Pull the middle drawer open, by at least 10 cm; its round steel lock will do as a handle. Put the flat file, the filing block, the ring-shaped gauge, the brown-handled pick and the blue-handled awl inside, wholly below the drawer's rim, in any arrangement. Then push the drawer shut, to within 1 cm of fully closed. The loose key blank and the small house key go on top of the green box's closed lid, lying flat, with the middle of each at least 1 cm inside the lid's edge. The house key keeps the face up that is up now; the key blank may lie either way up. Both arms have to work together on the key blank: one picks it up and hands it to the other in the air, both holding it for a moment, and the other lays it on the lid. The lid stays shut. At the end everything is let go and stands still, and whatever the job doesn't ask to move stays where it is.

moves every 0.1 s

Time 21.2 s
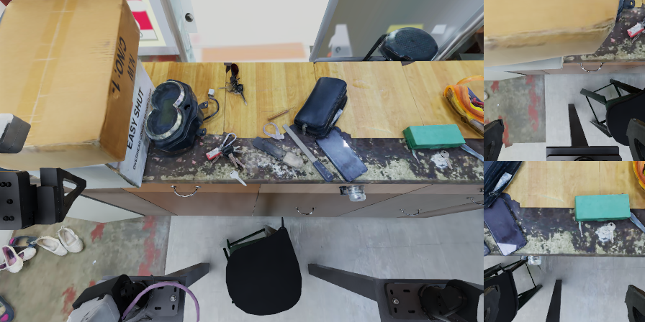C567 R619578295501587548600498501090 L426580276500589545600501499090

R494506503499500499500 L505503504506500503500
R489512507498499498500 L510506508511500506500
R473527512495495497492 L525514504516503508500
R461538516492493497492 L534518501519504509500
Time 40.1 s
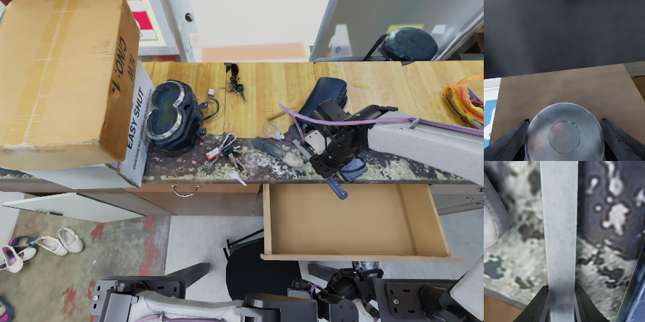C567 R557653306500600500583500556016 L595676237589513543486599500049

R503505499499500499484 L501499493
R503505499499500499484 L501499493
R503505499500500499484 L501499493
R503505499 L501499493
R503505499 L501499493
R503505499 L501499493
R503505498 L501499493
R503505498 L501499493
R503505497 L501499493
R503505497 L501499493
R503505497 L501499493
R504486497498500498490 L501499493
R505468496498500498490 L501499493
R501451502504493498490 L501499493
R497438509511485499490 L501499493
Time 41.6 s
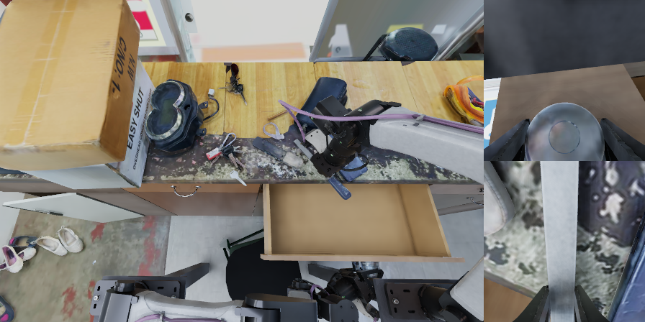C567 R558648306502600499582499558016 L595676237589513543486599500049

R495448499518469498490 L501499493
R495463487522457496490 L501499493
R496483469520448492490 L501499493
R496494464519445490490 L501499493
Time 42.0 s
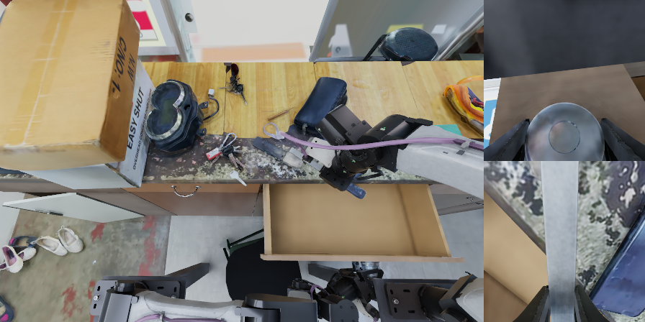C567 R558641297504599513553487584016 L595676237589513543486599500049

R494499471520449493490 L501499493
R491500477522453496490 L501499493
R486509489521464500490 L501499493
R483518498519474503490 L501499493
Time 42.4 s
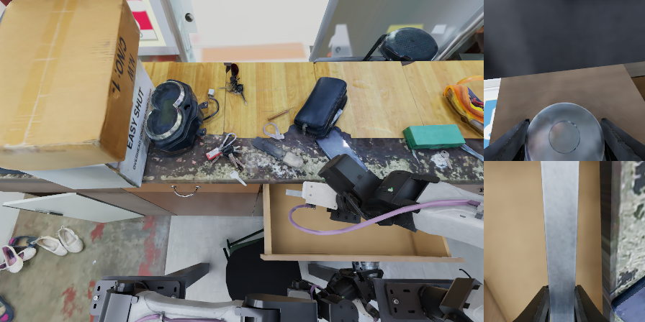C567 R559648283501597525510475596016 L595676237589513543486599500049

R481533509516485506490 L501499493
R481544514514492507490 L501499493
R483555516510495506490 L501499493
R486559515508496504490 L501499493
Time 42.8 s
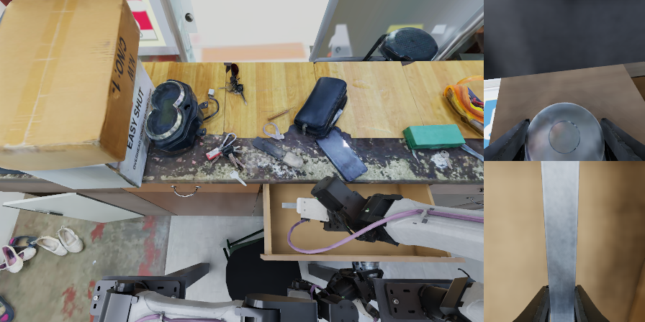C567 R560667281500596529502471596016 L595676237589513543486599500049

R488551520507497504490 L501499493
R489544524506497503490 L501499493
R491532523505498503490 L501499493
R494524522504499502490 L501499493
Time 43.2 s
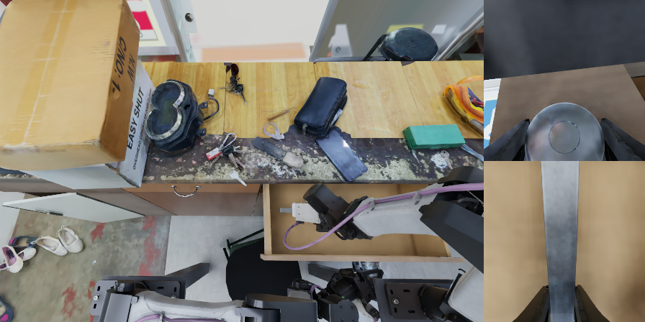C567 R561684282502596527499473596016 L595676237589513543486599500049

R491513519505499503490 L501499493
R490508515505499503490 L501499494
R491506511504499502490 L501499494
R492506509503499502490 L501499495
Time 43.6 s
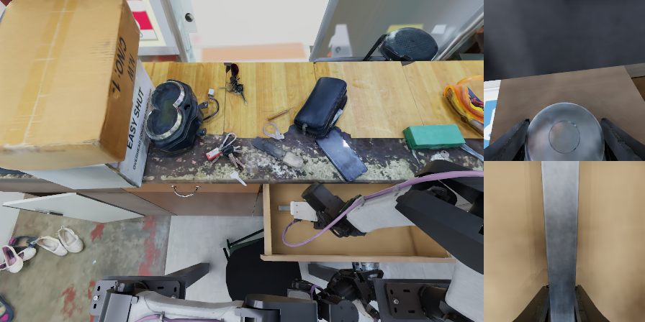C567 R561689284501596529500471596016 L595676237589513543486599500049

R493503508503499502520 L501499495
R493500508503499502520 L501499495
R493498507503499501517 L501499495
R494498506 L501499495
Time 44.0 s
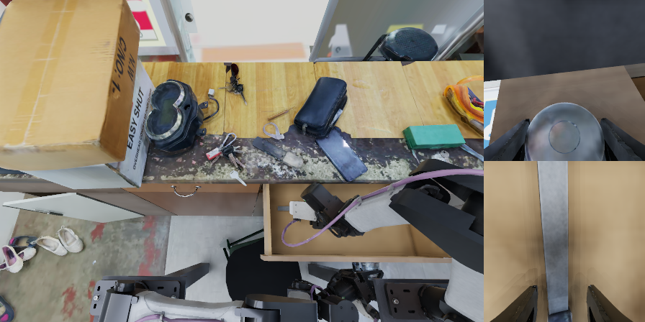C567 R560689285500596529500471596035 L595676237589513543486599500049

R495498506 L501499495
R496498506 L501499495
R496498505 L501499495
R496498505 L501499495
R496498505 L501499495
R496498505 L501499495
R496498505 L501499495
R496498505 L501499495
R497499504 L501499495
R498499503 L501499495
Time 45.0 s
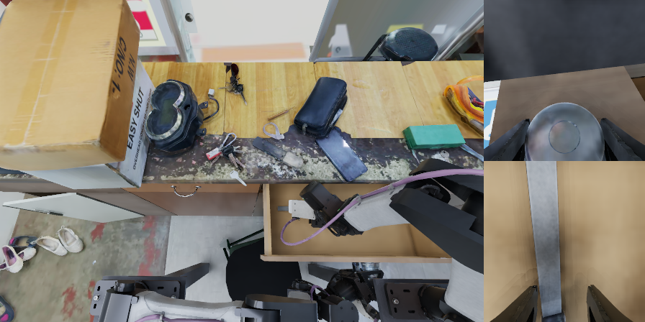C567 R559689286500595531500469595035 L595676236589513543486599500049

L501499495
L501499496
L501499495
R503487494499501499500 L501499495
R507474488498503498500 L501499496
R512449480496502495500 L501499496
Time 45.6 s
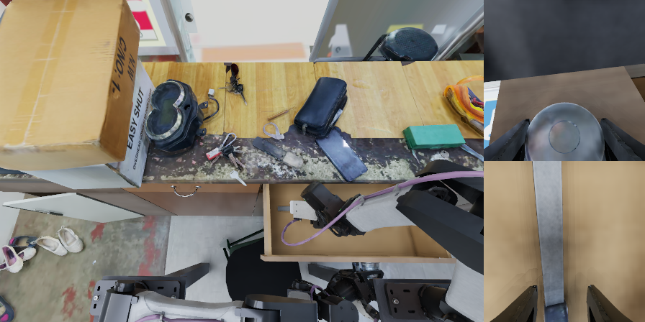C567 R561686284502596529500471596035 L595676236589513543486599500049

R513429475495500494500 L501499496
R512417479495500495500 L501499496
R515415480494501495500 L501499496
R508424490492505496500 L501499496
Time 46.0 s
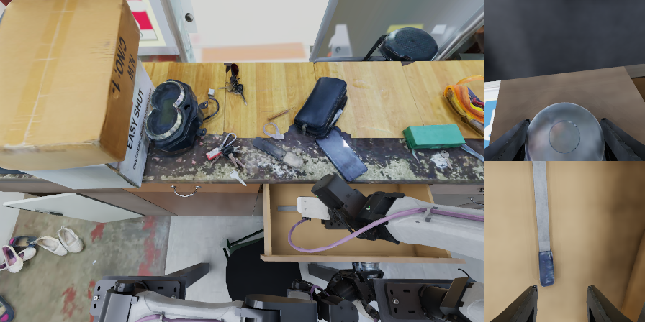C567 R560662283501595531499469595035 L595676236590513543486599500049

R497429499491508499500 L501499496
R481447514487515502506 L501499496
R472462523484520505506 L501499496
R467479533481524505508 L501499496
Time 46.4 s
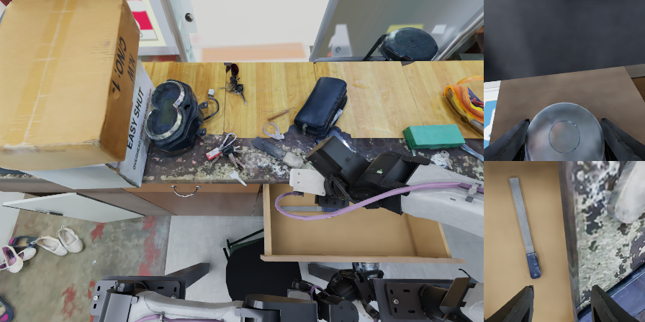C567 R551640291499596528509473596040 L595676236590513543486599500049

R466492535479525504505 L501499496
R467496532479524503507 L501499496
R468494529480522504500 L501499496
R473492524482520504505 L501499496
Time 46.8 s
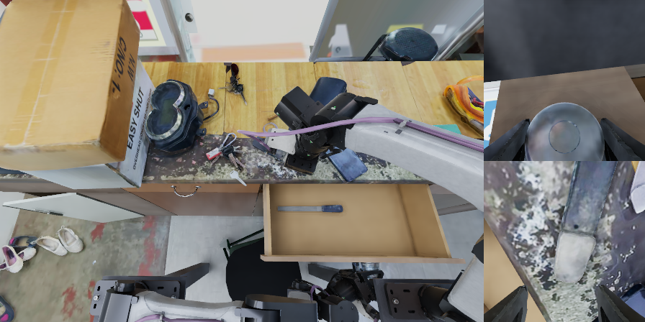C567 R534638312497599514534488593050 L595676236590513543486599500049

R477492520484518503500 L501499496
R478502521489514505500 L501499496
R477511523495510506500 L501499496
R490520508494506503500 L501499496
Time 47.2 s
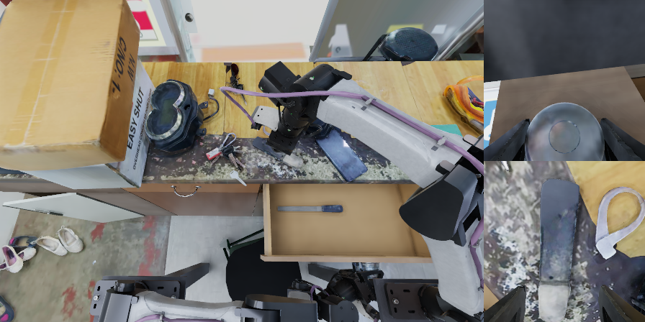C567 R525639323492599510545495589052 L595676236590513543486599500049

R500523496494504500500 L501499496
R504515492494503500500 L501499496
R503508494496503501500 L501499496
R500500498498502502500 L501499496
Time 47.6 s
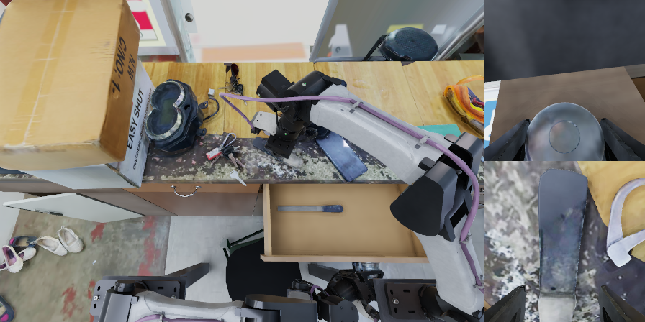C567 R526643321495600506546497589052 L595676236590513543486599500049

R500500498498502502500 L501499496
R500499497498502502500 L501499496
R500499497498502502500 L501499496
R500499497498502502500 L501499496
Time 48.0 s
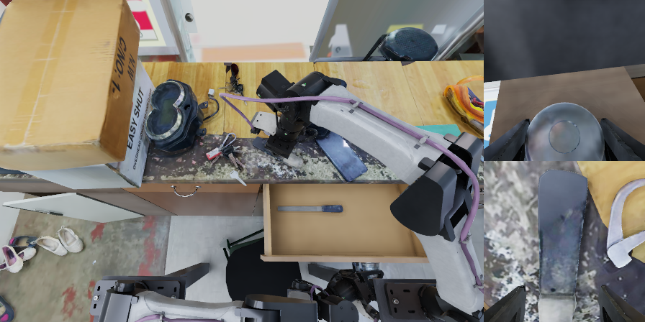C567 R526644321495600506546497589052 L595676236590513543486599500049

R500499498498502502500 L501499496
R500498498498502502500 L501499496
R501498498498502502500 L501499496
R501498498 L501499496
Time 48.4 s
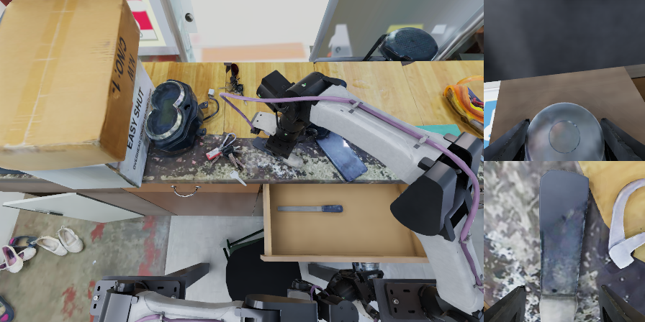C567 R526644321494600505546498589052 L595676236590513543486599500049

R501498498 L501499496
R500497499 L501499496
R500497499 L501499496
R500497499 L501499496
R500497499 L501499496
R500497499 L501499496
R500497499 L501499496
R500497499 L501499496
R500496499 L501499496
R500497499 L501499496
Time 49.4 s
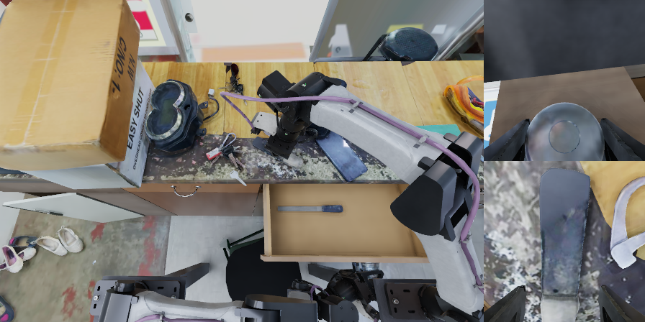C567 R526644321494600504547499588052 L595676236590513542486599500049

R501497499 L501499496
R500497499 L501499496
R500497499 L501499496
R500496500 L501499496
R500496500 L501499496
R499502502501502501500 L501499496
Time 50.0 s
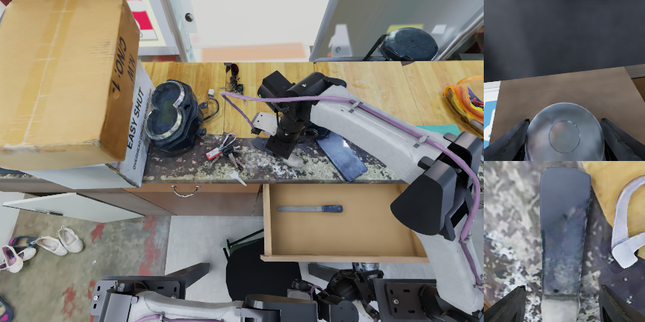C567 R526645321493600504548500588052 L595676236590513542486599500049

R497507504502504502500 L501499496
R499513502501504501500 L501499496
R502515499500504500500 L501499496
R501514499 L501499496
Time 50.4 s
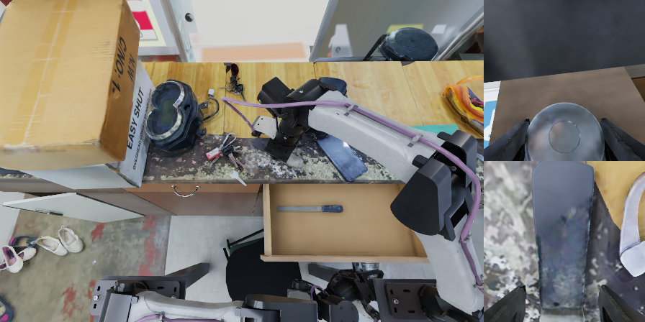C567 R526650320494600503550500586052 L595676236590513542486599500049

R501514501 L501499496
R500512501501501500500 L501499496
R500513501500500500500 L501499496
R501509500 L501499496
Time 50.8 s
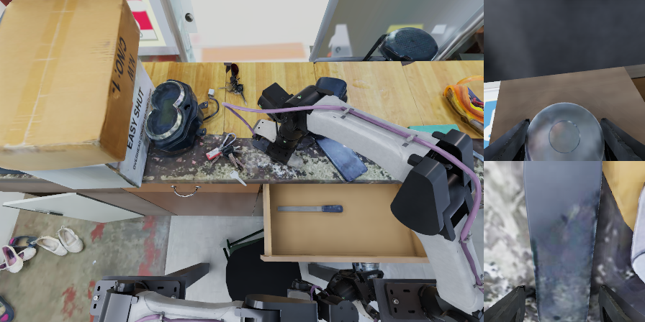C567 R527652320494600503551500586052 L595676236590513542486599500049

R501509500 L501499496
R501509500500500500460 L501499496
R501509500500500500460 L501499496
R501509497499500499466 L501499496
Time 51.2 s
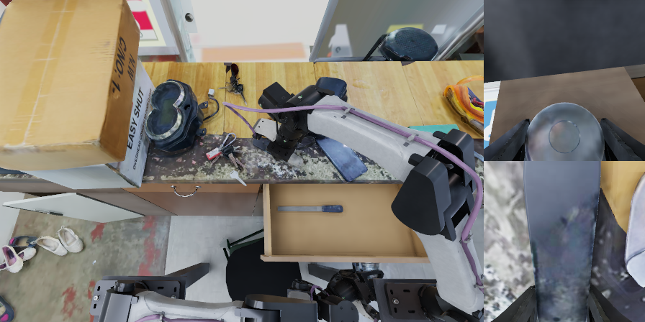C567 R527652320494600504551499586034 L595676236590513542486599500049

R501509497498500499466 L501499496
R501509497498500499466 L501499496
R501509497 L501499496
R501509497 L501499496
R501509497 L501499496
R501509497 L501499496
R501508497 L501499496
R501508497 L501499496
R501508497 L501499496
R501508497 L501499496
R501508497 L501499496
R501508497 L501499496
R501508497 L501499496
R501508497 L501499496
R503486496 L501499496
R505464495 L501499496
R504447502504498502490 L501499497
